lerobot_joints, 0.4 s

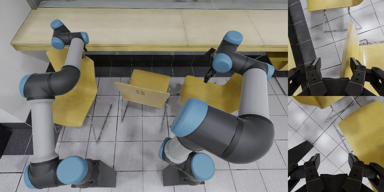R joints -210 -91 103 -102 -90 -75, 478 -427 261, 0 0 -100, 70 -72 0, 56. L joints -174 -27 34 -99 -109 -246, 866 440 90, 7 -31 -95, -94 30 -17, 59. Camera -81 -11 988, 51 -3 -86, -2 -100 2
{"right_j1.pos": -210.4, "right_j2.pos": -90.9, "right_j3.pos": 103.1, "right_j4.pos": -102.2, "right_j5.pos": -90.1, "right_j6.pos": -74.8, "right_grip.pos": 66, "left_j1.pos": -174.4, "left_j2.pos": -27.5, "left_j3.pos": 34.1, "left_j4.pos": -98.8, "left_j5.pos": -108.7, "left_j6.pos": -245.6, "left_grip.pos": 69}

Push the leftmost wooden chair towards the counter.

{"right_j1.pos": -210.4, "right_j2.pos": -90.9, "right_j3.pos": 103.1, "right_j4.pos": -102.1, "right_j5.pos": -90.1, "right_j6.pos": -74.8, "right_grip.pos": 66, "left_j1.pos": -172.6, "left_j2.pos": -42.8, "left_j3.pos": 57.2, "left_j4.pos": -114.5, "left_j5.pos": -105.9, "left_j6.pos": -233.3, "left_grip.pos": 100}
